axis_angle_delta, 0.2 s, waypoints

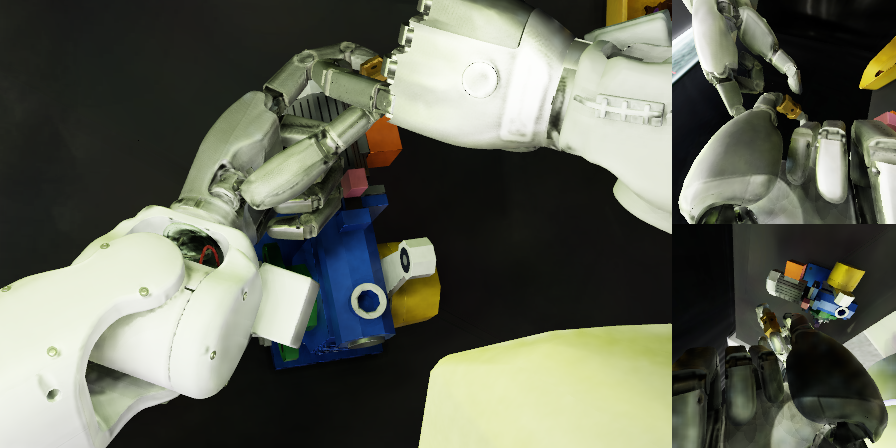R 430 14 288, 48 8 -87, -33 -90 -27, 44, tips -51 -71 200, -47 -124 200, -22 -77 100, -1 -79 92, 17 -86 81. L 435 12 271, 33 -88 33, 67 -3 -74, 45, tips -50 72 198, -49 128 200, -21 76 100, 0 78 94, 19 84 83. Camera 140 211 900, 29 -24 -93, -3 -97 24

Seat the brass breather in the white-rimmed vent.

right position: 0.0 0.0 0.0; rotation: -0.60 -0.80 0.03 1.0; gripper: 0.1; thumb: 0.5 -1.1 -0.3; index: 0.5 1.2 -0.3
left position: 0.0 0.0 0.0; rotation: 0.71 -0.27 -0.65 0.4; gripper: 0.0; index: 0.0 0.0 0.0; middle: 0.0 0.0 0.0
